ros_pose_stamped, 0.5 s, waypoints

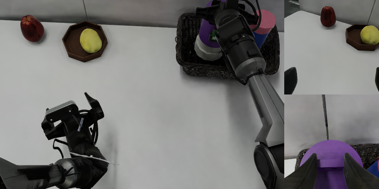R 586 -179 253, 80 -5 -60, -8 -100 -2, 34. L 338 195 140, 82 41 -40, 47 -88 5, 96. Camera 16 -16 951, 41 3 -91, 7 -100 0
right_pose: {position: {x: 0.5864, y: -0.1791, z: 0.2530}, orientation: {x: 0.894, y: -0.039, z: 0.446, w: 0.009}}
right_gripper: {position: 0.0339}
left_pose: {position: {x: 0.3375, y: 0.1953, z: 0.1405}, orientation: {x: -0.809, y: -0.217, z: -0.534, w: 0.111}}
left_gripper: {position: 0.0961}

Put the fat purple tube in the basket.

right_pose: {position: {x: 0.5863, y: -0.1759, z: 0.2043}, orientation: {x: 0.894, y: -0.033, z: 0.447, w: 0.008}}
right_gripper: {position: 0.0233}
left_gripper: {position: 0.0968}
